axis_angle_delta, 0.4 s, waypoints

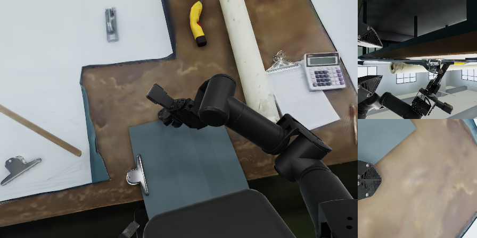R 446 34 17, 34 37 -86, 76 -65 2, 0. L 77 186 8, 65 -76 -1, 0 -1 100, 50. Camera 153 23 859, 29 -5 -95, -17 -98 0

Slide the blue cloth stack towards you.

right position: -1.3 -1.8 3.0; rotation: 0.56 0.82 -0.08 1.3
left position: 0.0 0.0 0.0; gripper: 5.0
